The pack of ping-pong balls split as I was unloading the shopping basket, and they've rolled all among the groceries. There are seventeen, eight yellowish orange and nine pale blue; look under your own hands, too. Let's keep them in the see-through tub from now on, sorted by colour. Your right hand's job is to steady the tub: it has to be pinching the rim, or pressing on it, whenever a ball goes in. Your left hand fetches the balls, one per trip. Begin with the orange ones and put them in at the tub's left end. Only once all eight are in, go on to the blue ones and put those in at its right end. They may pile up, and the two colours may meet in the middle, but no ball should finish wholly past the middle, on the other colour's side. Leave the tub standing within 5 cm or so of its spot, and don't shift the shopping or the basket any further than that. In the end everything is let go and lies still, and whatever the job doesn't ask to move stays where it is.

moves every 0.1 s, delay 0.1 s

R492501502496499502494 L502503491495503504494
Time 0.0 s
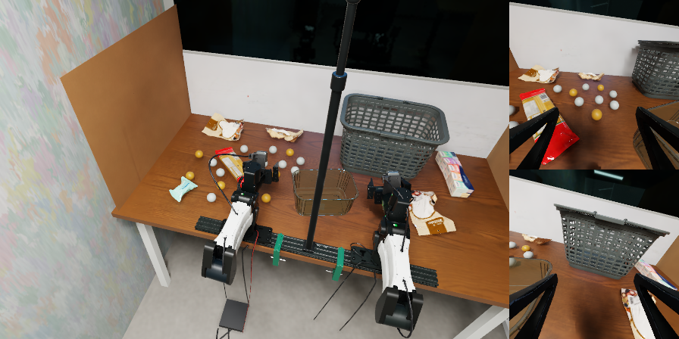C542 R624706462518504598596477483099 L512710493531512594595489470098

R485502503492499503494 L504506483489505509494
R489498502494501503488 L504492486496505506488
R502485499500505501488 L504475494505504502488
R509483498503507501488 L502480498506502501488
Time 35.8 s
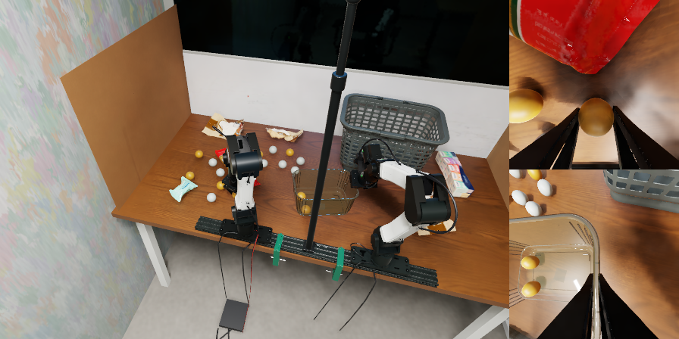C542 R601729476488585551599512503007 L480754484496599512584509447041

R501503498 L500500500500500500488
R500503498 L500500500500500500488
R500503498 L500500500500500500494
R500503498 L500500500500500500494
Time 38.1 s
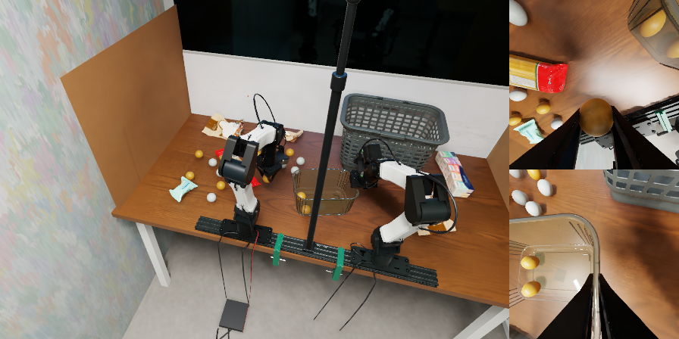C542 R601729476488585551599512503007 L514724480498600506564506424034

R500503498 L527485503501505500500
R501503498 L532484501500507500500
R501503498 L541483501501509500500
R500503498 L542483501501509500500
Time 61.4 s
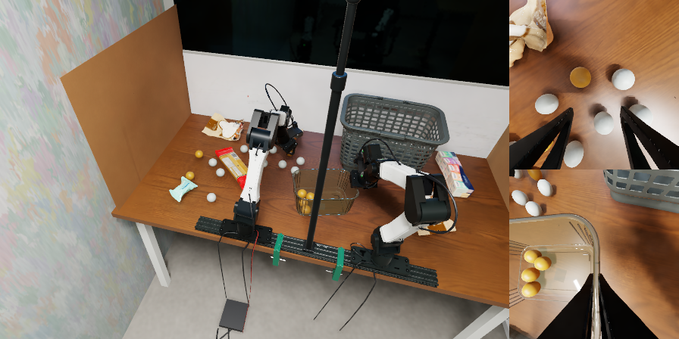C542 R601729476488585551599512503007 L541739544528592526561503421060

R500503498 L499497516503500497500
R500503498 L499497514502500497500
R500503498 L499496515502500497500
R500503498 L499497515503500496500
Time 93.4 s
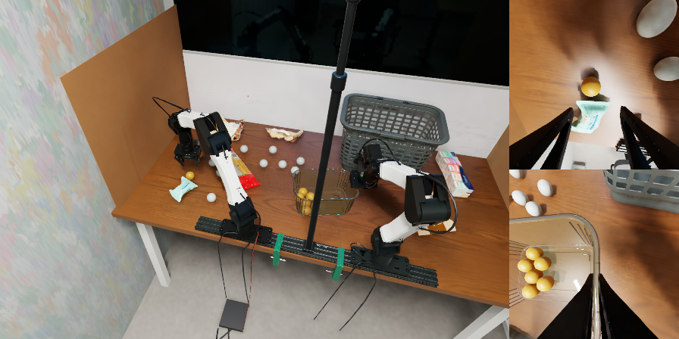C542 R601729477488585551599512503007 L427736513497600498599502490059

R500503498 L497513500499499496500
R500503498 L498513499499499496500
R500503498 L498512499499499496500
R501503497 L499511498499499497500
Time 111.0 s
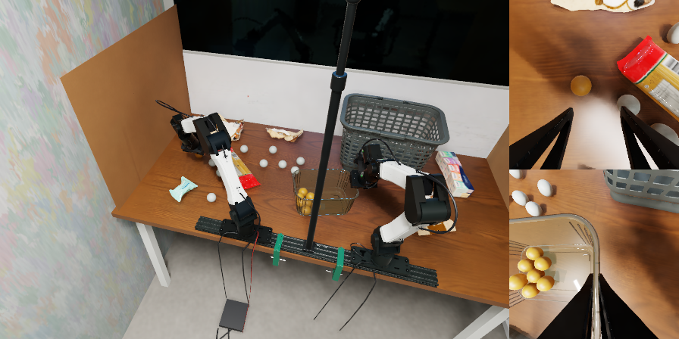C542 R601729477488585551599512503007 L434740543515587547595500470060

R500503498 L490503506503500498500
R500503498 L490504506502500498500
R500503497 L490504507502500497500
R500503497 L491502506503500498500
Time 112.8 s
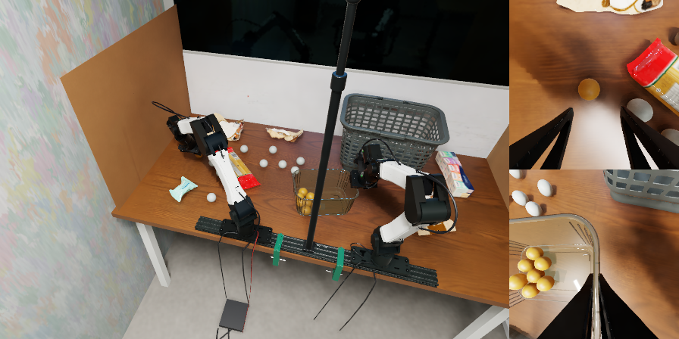C542 R601729477488585551599512503007 L430742546517586549595498470060

R500503497 L496513511
R500503497 L500515510
R500503497 L500512512
R501503498 L499508512
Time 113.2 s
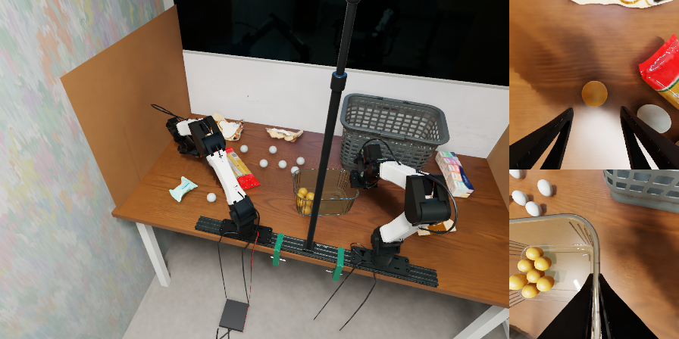C542 R601729477488585551599512503007 L428747549517586548595497470060

R501503498 L502509510
R500503498 L503508510
R500503497 L504507511
R500503497 L505506510
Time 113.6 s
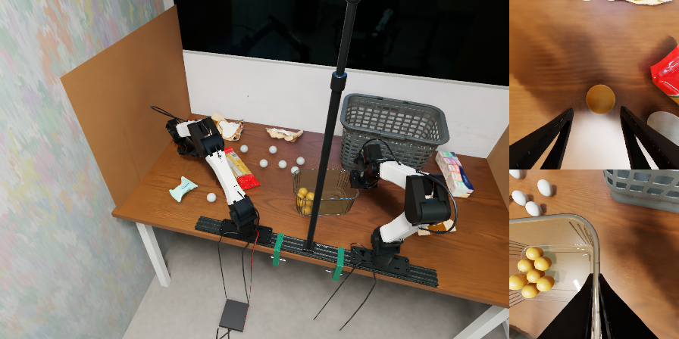C542 R601729477488585551599512503007 L427750551517586548596497471060

R500503498 L505506509
R500503497 L504506509
R501503497 L504507509
R501503498 L505506508
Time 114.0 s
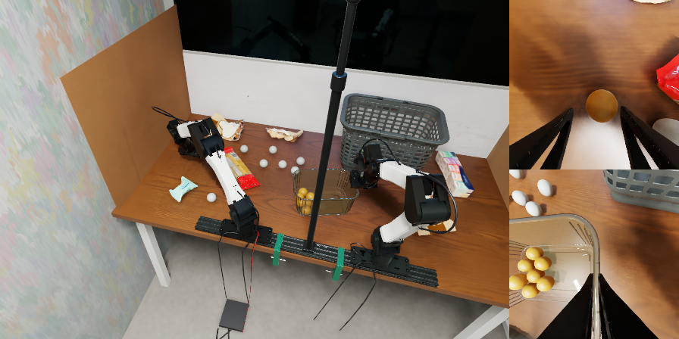C542 R601729477488585551599512503007 L428752552518586548596497471060

R500503498 L505504506
R500503497 L504502505
R500503497 L503500505
R501503498 L503501504
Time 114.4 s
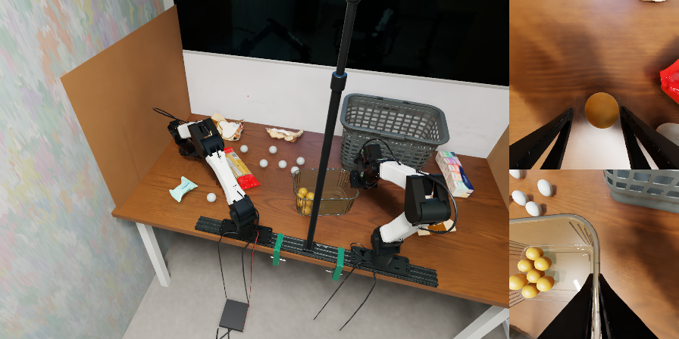C542 R601729477488585551599512503007 L428753553518586548596497471060

R501503498 L503501504500500502494
R500503497 L503502503500500502494
R500503497 L502502501500500501488
R500503498 L501503498499500500488
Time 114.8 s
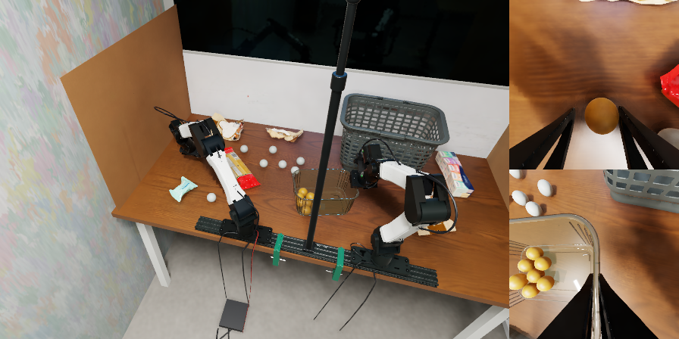C542 R601729477488585551599512503007 L429753555516585549596499471052

R500503497 L500503497499500500488
R500503497 L500503497499500500488
R501503498 L501502497499500500488
R501503498 L501502497499500500488
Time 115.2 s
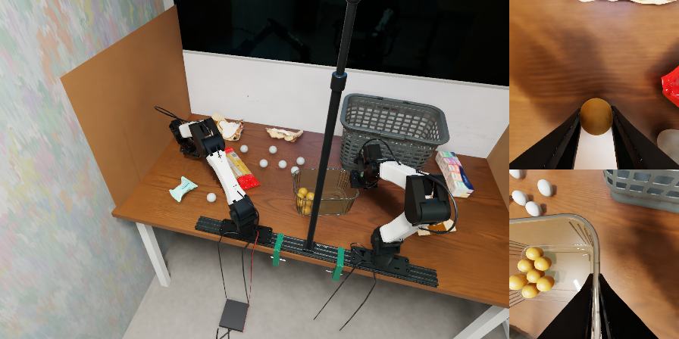C542 R601729477488585551599512503007 L429753555516586549596499471035

R500503497 L501503497499500500488
R500503497 L501502498499500500494
R500503497 L501502498499500500494
R500503498 L501502498499500500494
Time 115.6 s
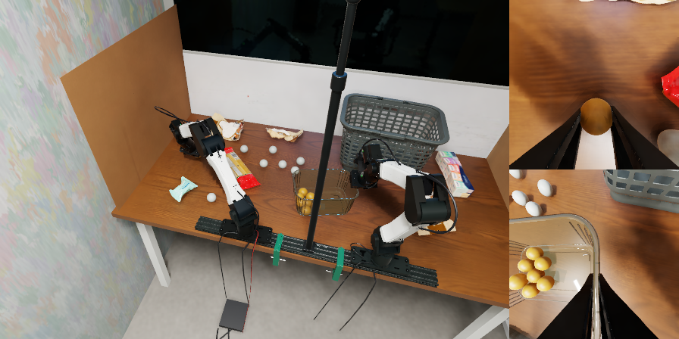C542 R601729477488585551599512503007 L429753555516586549596499471034

R501503498 L501502498499500500504
R501503497 L501502498
R500503497 L501501498
R500503497 L501501498
R500503497 L501501498
R501503498 L501501498
R501503498
R500503497
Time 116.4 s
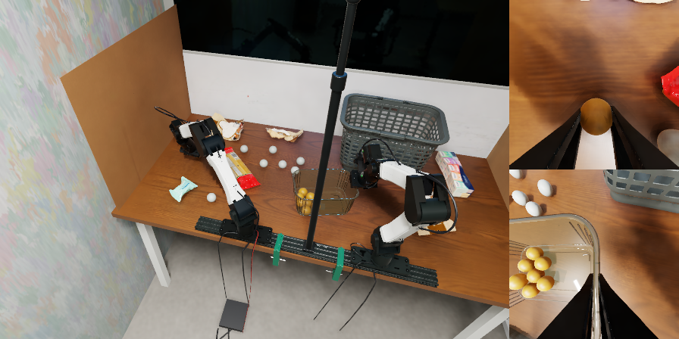C542 R601729477488585551599512503007 L429753555516586549596499471034

R500503497 L508486495
R500503497 L515470491
R500503498 L528456485500502502500
R501503498 L535443486503504504500
R501503497 L534438491507506507500
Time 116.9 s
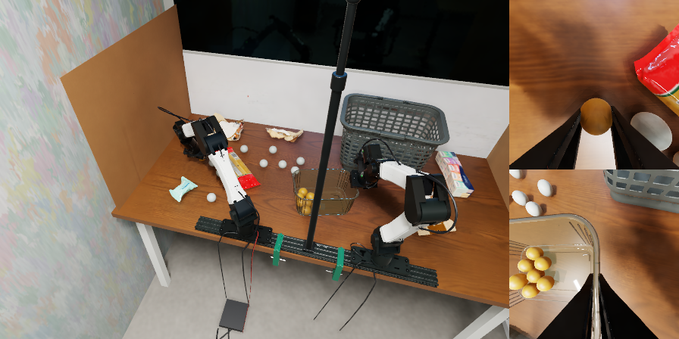C542 R601729477488585551599512503007 L437751547519589541595494470034

R500503497 L530440495509506508500
R500503497 L528450494507507508500
R500503498 L518464498506505506500
R501503498 L519468497506507508500
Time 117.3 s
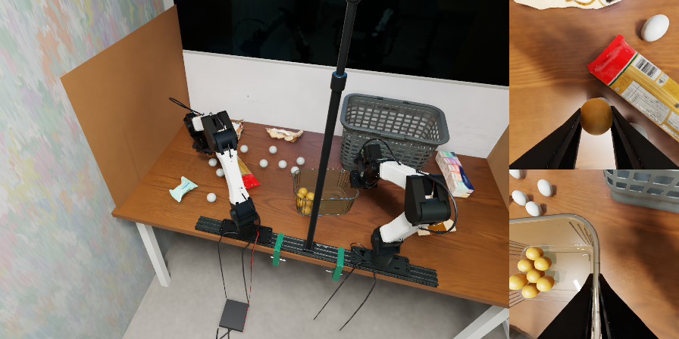C542 R601729477488585551599512503007 L449739541516590540593499464034

R501503497 L523468494505509509500
R500503498 L529464491505512511500
R500503497 L520464499507510509500
R500503497 L520467497507510509500
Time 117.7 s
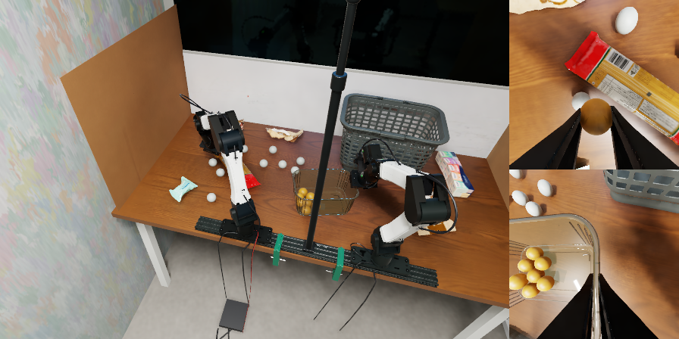C542 R601729477488585551599512503007 L458736535514592536590504456034

R500503497 L523471493506511510500
R501503498 L531471489504513511500
R501503498 L523471497506511509500
R500503497 L521471497506510509500
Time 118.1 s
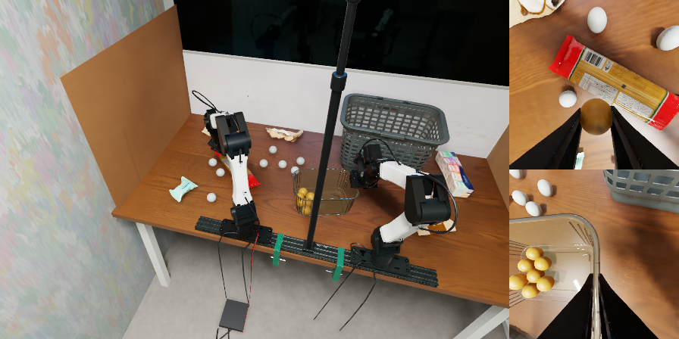C542 R601729477488585551599512503007 L467732529510594533583510446034

R500503497 L524474493505510509500
R500503497 L532474489504512510500
R500503497 L523474496506510508500
R501503498 L522475495506509508500
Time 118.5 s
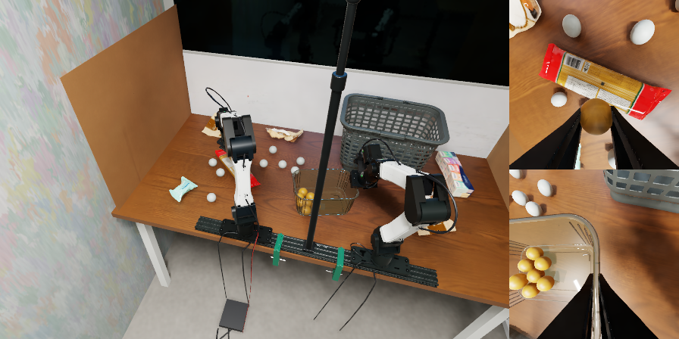C542 R601729477488585551599512503007 L477729524506595530576515436034

R501503498 L524477492505510509500
R500503498 L531476489504512509500
R500503497 L533474490505512509500
R500503497 L533475490505512509500
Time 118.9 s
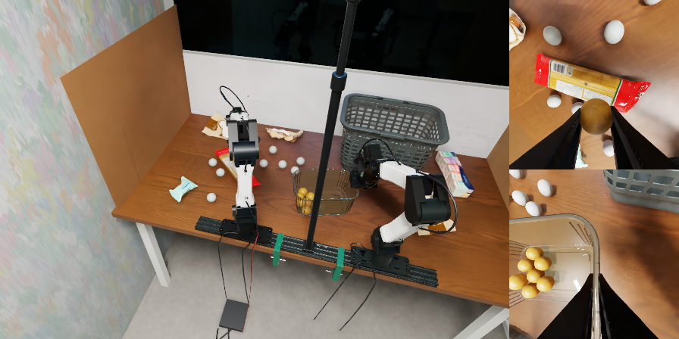C542 R601729477488585551599512503007 L486726517501596527566520427034

R501503498 L523478495505508507500
R501503497 L522479495505507507500
R500503497 L525480493505507507500
R500503498 L532479490505508507500
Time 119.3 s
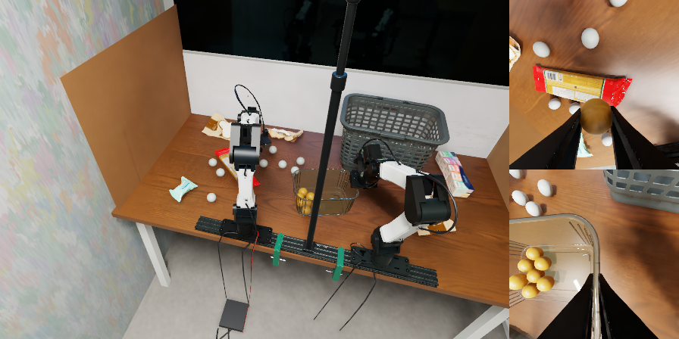C542 R601729477488585551599512503007 L496724512495597525553524419034

R500503497 L533478491505508507500
R500503497 L532479491505507507500
R500503498 L532479492505507506500
R501503498 L534477493506507505500
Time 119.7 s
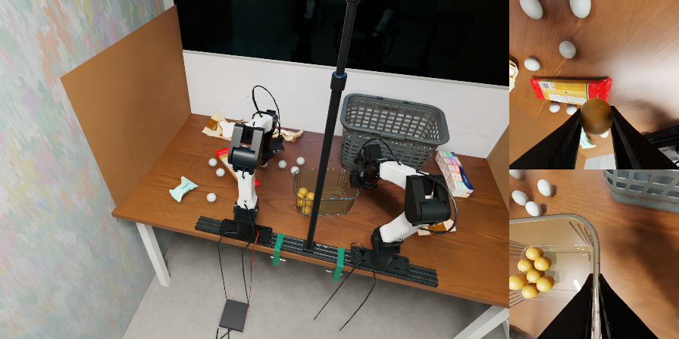C542 R601729477488585551599512503007 L507723504488597521538524411034

R501503497 L535475495507507504500
R500503497 L538474498508507504500
R500503497 L539475498507506504500
R500503497 L539479497506506504500
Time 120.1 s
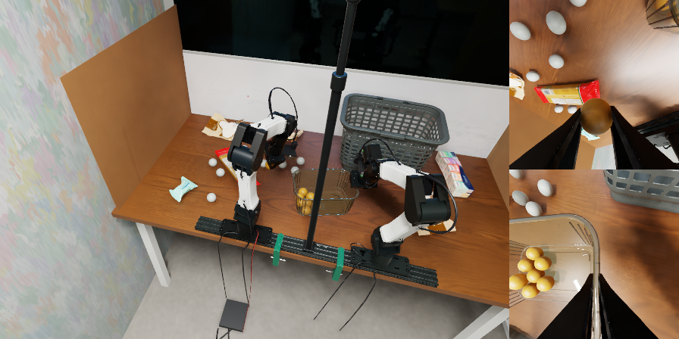C542 R601729477488585551599512503007 L517720496481596522523526406034

R501503497 L540483496505506503500
R501503498 L540484495505506503500
R500503498 L542485495504506503500
R500503497 L543487494504506502500
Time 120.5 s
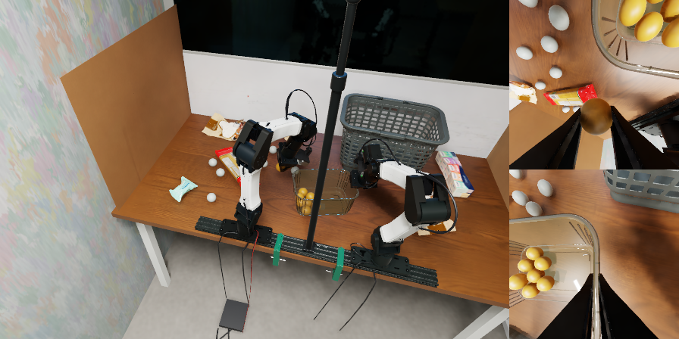C542 R601729477488585551599512503007 L528718490474594523508526404034

R500503497 L544489493504506502500
R500503498 L543492492503506501500
R501503498 L544495492503506501500
R501503497 L542501492503505500500
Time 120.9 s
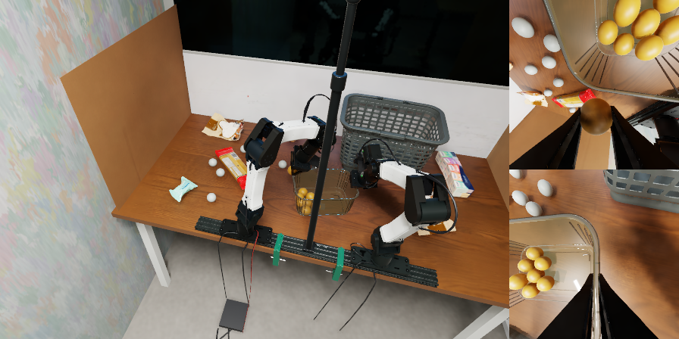C542 R601729477488585551599512503007 L539718484468591525495524403034

R500503497 L542507492503505500500
R500503498 L531516497502504500500
R500503498 L522524502502503499500
R501503497 L513528506502502498500
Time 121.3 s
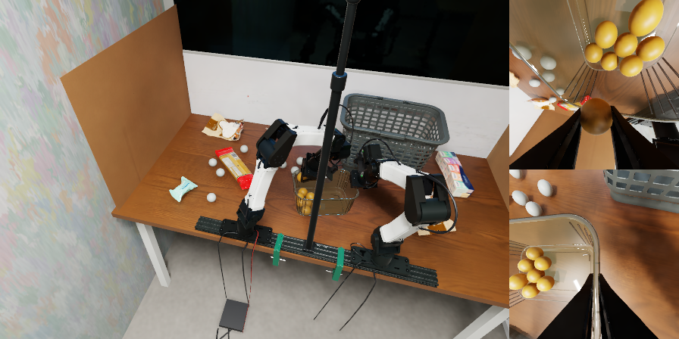C542 R601729477488585551599512503007 L547722480464589526485522404034

R501503497 L505530506501502500500
R500503498 L504520505
R500503498 L505517506
R500503497 L506516508501502497500
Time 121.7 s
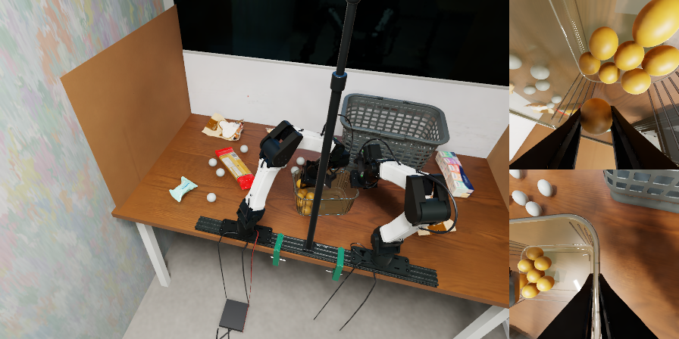C542 R601729477488585551599512503007 L548733481463589527483523404034

R500503497 L505514507
R500503498 L504512507
R501503498 L506510508
R501503497 L506510508
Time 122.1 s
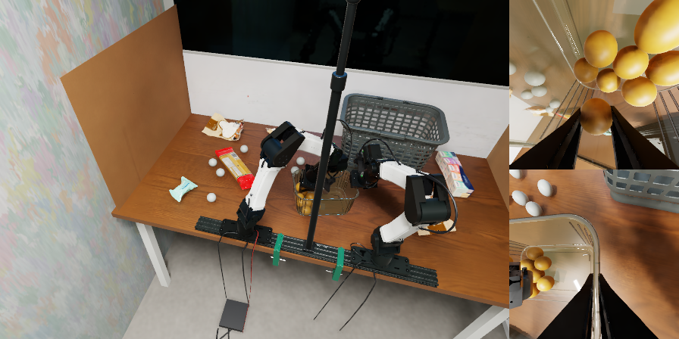C542 R601729477488585551599512503007 L547738481463589528482523404034

R500503497 L505507508
R500503498 L505506509
R500503498 L505506510
R501503497 L505507510
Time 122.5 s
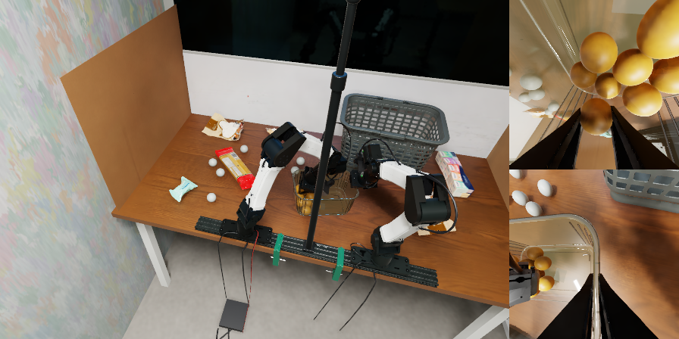C542 R601729477488585551599512503007 L547741481463589528481523404034

R501503497 L505507509
R500503497 L506503509
R500503498 L506501508
R500503497 L506500508
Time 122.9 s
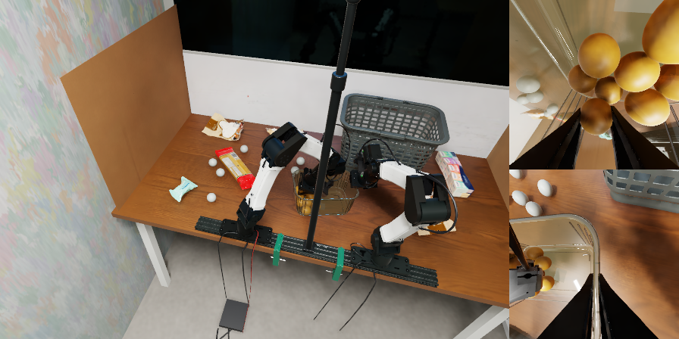C542 R601729477488585551599512503007 L547743481464589528481523405034

R501503497 L506500508
R501503498 L506500508501500498514
R500503497 L506501508501499498514
R500503497 L506500506501500498509
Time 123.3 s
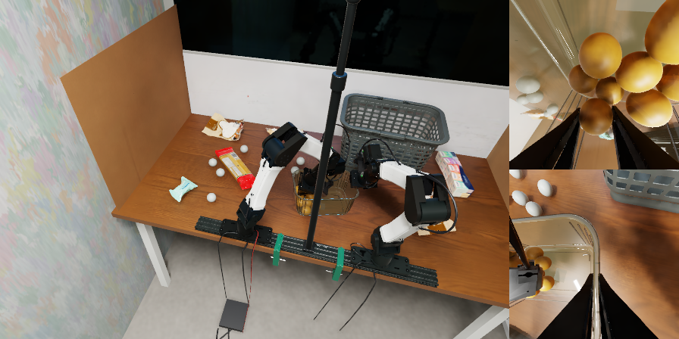C542 R601729477488585551599512503007 L547744482463589528481522404042

R500503497 L507498505
R501503498 L506497505
R500503498 L505497504
R500503498 L503498502
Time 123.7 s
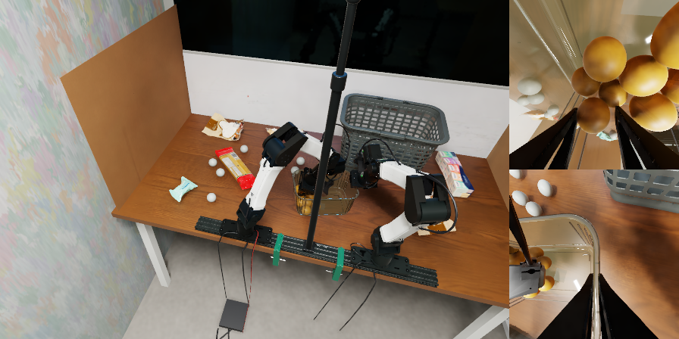C542 R601729477488585551599512503007 L547744483464589528481523405047

R500503498 L502499500
R501503498
R501503498
R500503498
